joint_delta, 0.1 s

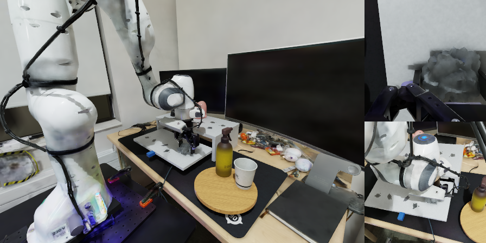R joints -4 5 -12 -153 3 160 -9, 409 -116 67, 2 1 -100, 19 98 2, 75. Camera -139 -500 449, 76 56 -33, 58 -81 -5

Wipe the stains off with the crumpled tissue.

R527501509472473521560460
